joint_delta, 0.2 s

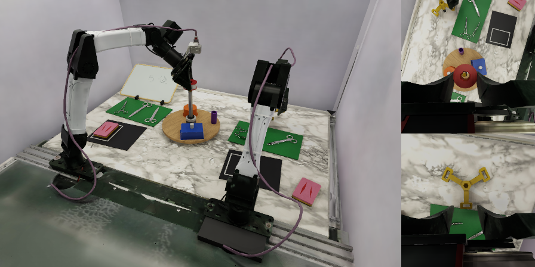R joints -1 128 103 -26 -5 -6, 557 -303 78, 63 8 -77, 12 -99 -1, 66. L joints -28 112 108 -49 35 34, 393 14 225, 19 -74 -65, -96 -28 4, 56. Camera -473 -370 673, 75 29 -59, 37 -93 0

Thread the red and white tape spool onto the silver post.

R500500500500500500501 L503494511499498506459
